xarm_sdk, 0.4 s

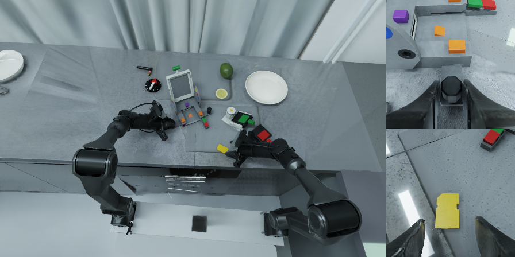R 247 -107 35, 29 63 -72, 91 -40 1, 47. L 350 142 29, 35 -68 -64, -89 -46 0, 18. Camera -115 28 873, 47 2 -88, 6 -100 1
right.set_servo_cartesian([246.9, -107.3, 35.4, 179.0, -43.6, 66.8])
right.set_gripper_position(402)
left.set_servo_cartesian([349.5, 142.1, 28.8, -179.9, -49.9, -62.8])
left.set_gripper_position(153)

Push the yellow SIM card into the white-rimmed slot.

right.set_servo_cartesian([243.8, -106.4, 28.0, 179.1, -43.6, 64.2])
right.set_gripper_position(409)
left.set_servo_cartesian([350.5, 144.0, 27.6, -179.9, -49.9, -62.3])
left.set_gripper_position(0)
